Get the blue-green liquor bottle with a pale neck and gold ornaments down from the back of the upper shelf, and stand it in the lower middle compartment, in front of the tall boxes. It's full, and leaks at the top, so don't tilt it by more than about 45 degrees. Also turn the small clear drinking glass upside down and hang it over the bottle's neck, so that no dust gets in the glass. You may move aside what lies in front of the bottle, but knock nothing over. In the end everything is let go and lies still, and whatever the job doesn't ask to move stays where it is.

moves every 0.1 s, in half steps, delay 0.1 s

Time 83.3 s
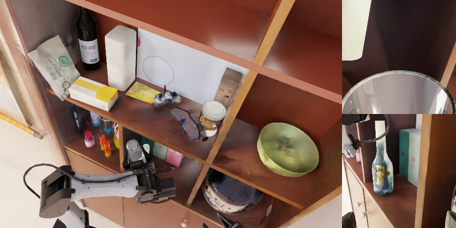C550 R562714318442501582582499558064 L495701375475510596406521473055

L518470541503488528500
L514472534503490522500
L508476523504494516500
L505476521505494513500
L503478522505494513500
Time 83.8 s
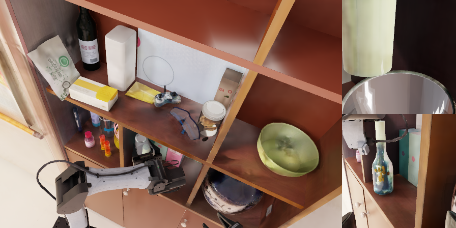C550 R562714318442501582582499558064 L500699381469510595405506468055

L506478525505492511500
L506480523505492513500
L506480523505492511500
L506480523507492511500
L503480520508494506500
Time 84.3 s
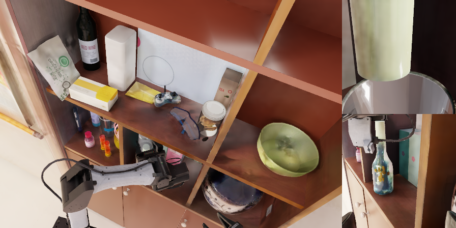C550 R562714318442501582582499558064 L502698384466510594406501466055

L497480515508496506500
L494480510508496506500
L492482508508496506500
L490482509507496504500
L490482509507496503500
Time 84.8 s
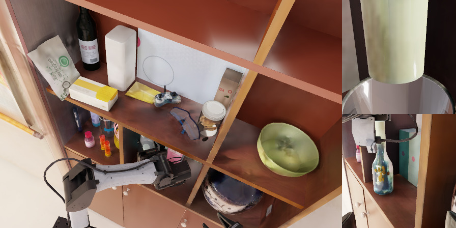C550 R562714318442501582582499558064 L503698385466509594406499466055

L487482507507496504500
L485484506507494504500
L483484506507494504500
L483482506509494502500
L487482507510494500500
